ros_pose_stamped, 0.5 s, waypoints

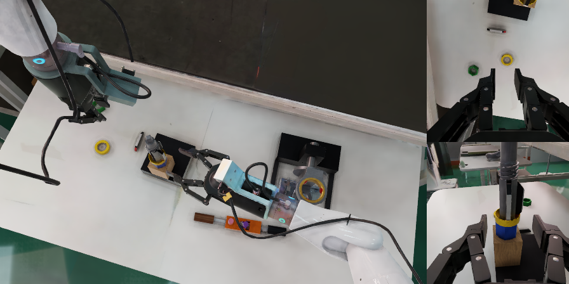R 444 136 170, 25 95 -16, 97 -26 0, 56. L 487 291 295, 11 3 -99, -99 -4 -11, 25. Camera 232 5 931, 34 7 -94, 20 -98 0
right_pose: {position: {x: 0.4442, y: 0.1356, z: 0.1696}, orientation: {x: -0.605, y: -0.465, z: -0.512, w: 0.394}}
right_gripper: {position: 0.0556}
left_pose: {position: {x: 0.4866, y: 0.2912, z: 0.2949}, orientation: {x: -0.720, y: 0.692, z: -0.030, w: 0.050}}
left_gripper: {position: 0.0247}

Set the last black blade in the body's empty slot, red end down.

right_pose: {position: {x: 0.4399, y: 0.1370, z: 0.1515}, orientation: {x: -0.638, y: -0.449, z: -0.512, w: 0.360}}
right_gripper: {position: 0.0561}
left_pose: {position: {x: 0.5095, y: 0.3221, z: 0.2164}, orientation: {x: -0.883, y: 0.465, z: -0.048, w: 0.047}}
left_gripper: {position: 0.0242}
